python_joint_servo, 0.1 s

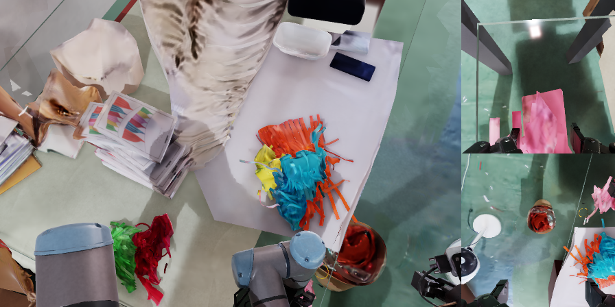R joints 44 -127 110 -94 -70 -41, 373 -344 425, 50 -2 -87, 1 100 -1, 88. L joints 31 -77 115 -121 -98 -47, 325 -73 60, -17 4 -98, 20 98 0, 60. Camera 87 -8 1255, 45 14 -88, 30 -95 0
right.servo_j([0.769, -2.222, 1.914, -1.646, -1.220, -0.719])
right.gripper.move(0.088)
left.servo_j([0.543, -1.342, 2.011, -2.108, -1.704, -0.814])
left.gripper.move(0.060)

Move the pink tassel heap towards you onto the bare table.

left.servo_j([0.531, -1.298, 1.980, -2.112, -1.716, -0.769])
left.gripper.move(0.020)
